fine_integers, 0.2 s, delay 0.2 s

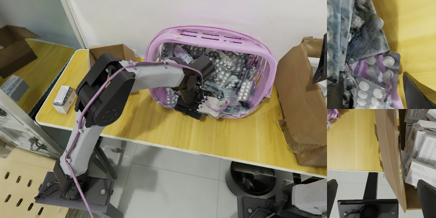R 276 -359 313, 47 -2 -88, -3 -100 0, 87. L 340 -24 29, 8 -33 -94, -89 40 -21, 57. Camera -121 17 716, 54 7 -84, 12 -99 0
27557,-35920,31303,30348,-453,7617,8700,34001,-2402,2907,15913,-25304,4956,5694

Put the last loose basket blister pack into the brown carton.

27567,-35914,31328,30342,-444,7637,8700,33489,-2286,3027,15926,-25301,4815,4805
